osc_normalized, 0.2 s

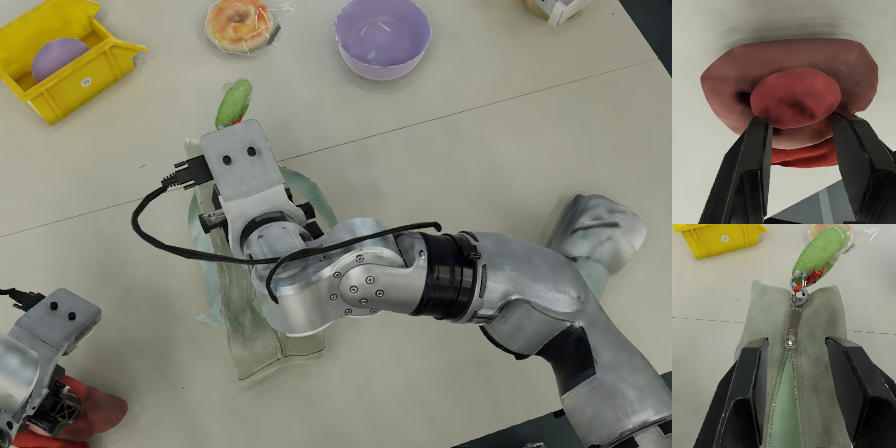R 395 68 193, 85 11 -52, 12 -99 -1, 33. L 269 295 81, -1 0 -100, -69 -72 1, 31. Camera 99 62 695, 41 -12 -90, -29 -96 0

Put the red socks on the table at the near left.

[-0.002, 0.003, -0.004, 0.004, 0.001, 0.008, 0.21, 0.000, 0.000, 0.000, 0.000, 0.000, 0.000, 1.00]
